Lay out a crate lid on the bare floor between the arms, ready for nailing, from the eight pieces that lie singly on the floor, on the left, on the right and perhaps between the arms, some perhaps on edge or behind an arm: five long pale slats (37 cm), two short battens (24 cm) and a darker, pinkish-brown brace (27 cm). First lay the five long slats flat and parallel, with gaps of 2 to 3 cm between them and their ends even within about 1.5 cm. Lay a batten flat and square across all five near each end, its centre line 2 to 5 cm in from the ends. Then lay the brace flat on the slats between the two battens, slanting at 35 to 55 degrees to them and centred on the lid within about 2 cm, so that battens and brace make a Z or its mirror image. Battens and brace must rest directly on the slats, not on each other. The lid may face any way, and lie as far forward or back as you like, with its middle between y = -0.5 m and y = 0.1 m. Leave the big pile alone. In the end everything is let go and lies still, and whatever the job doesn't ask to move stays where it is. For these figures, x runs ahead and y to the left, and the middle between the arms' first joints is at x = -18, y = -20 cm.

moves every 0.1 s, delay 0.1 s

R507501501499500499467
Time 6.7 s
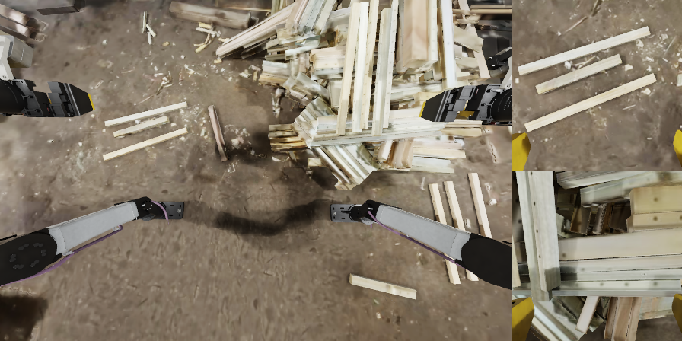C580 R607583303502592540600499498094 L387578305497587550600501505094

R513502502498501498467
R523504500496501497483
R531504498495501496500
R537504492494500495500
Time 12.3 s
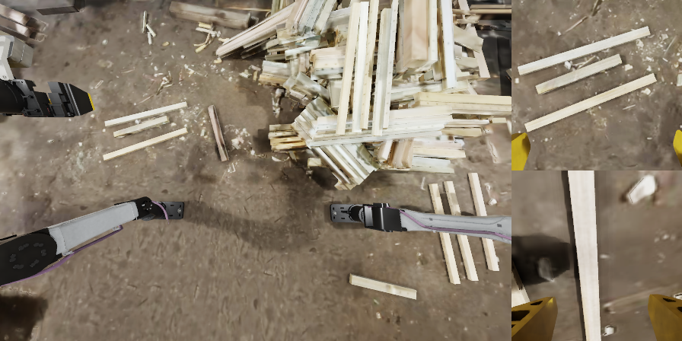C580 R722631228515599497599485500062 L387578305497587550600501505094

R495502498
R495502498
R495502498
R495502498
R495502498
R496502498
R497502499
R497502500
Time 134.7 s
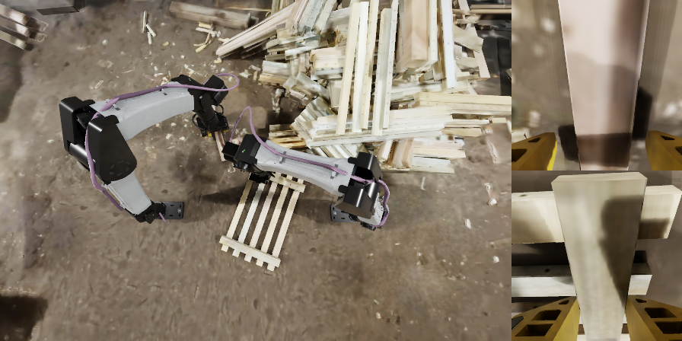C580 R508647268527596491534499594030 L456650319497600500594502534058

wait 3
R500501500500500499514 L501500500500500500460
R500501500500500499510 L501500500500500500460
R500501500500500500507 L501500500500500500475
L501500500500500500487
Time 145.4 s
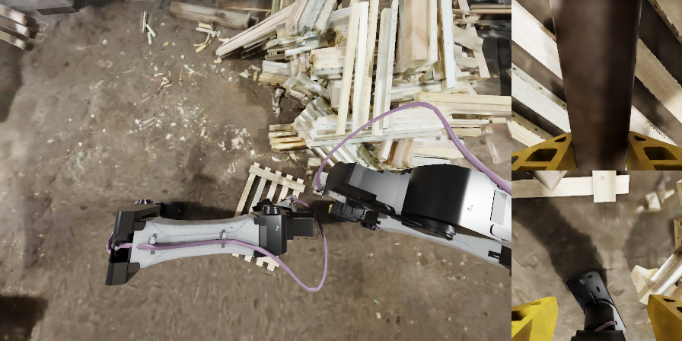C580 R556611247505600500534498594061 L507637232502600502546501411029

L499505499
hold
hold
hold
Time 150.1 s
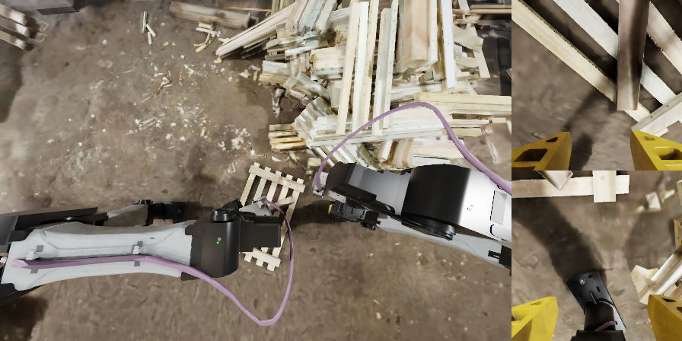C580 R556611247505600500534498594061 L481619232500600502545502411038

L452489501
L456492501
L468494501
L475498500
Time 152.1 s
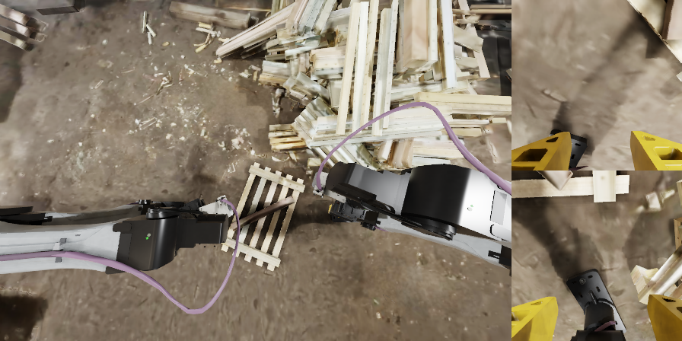C580 R556611247505600500534498594061 L457623232499600502545502411038

L498496500
L498496500
L498496500
L498496500
L498497500
L499498500
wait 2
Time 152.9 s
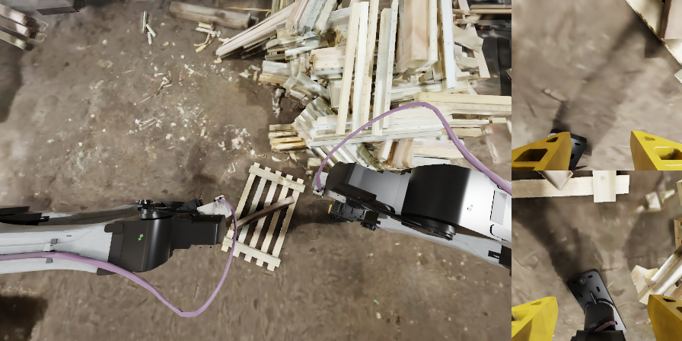C580 R556611247505600500534498594061 L457622232500600502545501411038

hold
hold
hold
hold
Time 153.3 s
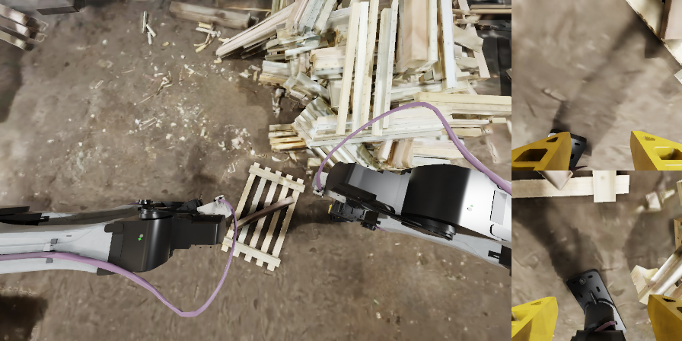C580 R556611247505600500534498594061 L457622232500600502546501411038

hold
hold
hold
hold
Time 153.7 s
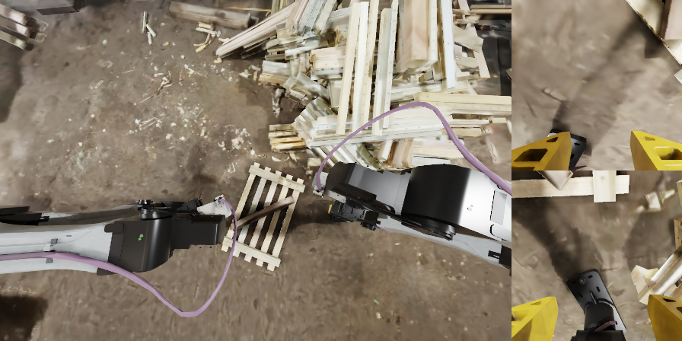C580 R556611247505600500534498594061 L457622232500600502546501411038

hold
hold
hold
hold
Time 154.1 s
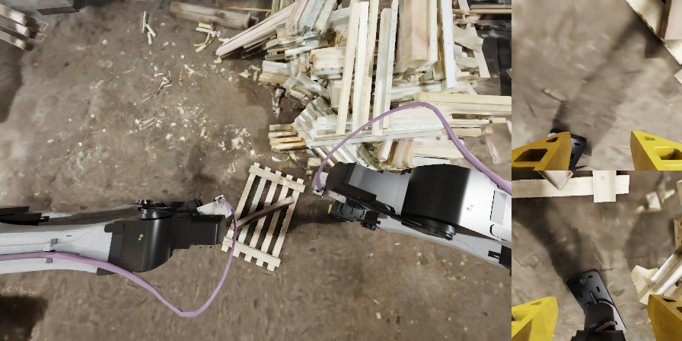C580 R556611247505600500534498594061 L457622232500600502546501411038

done
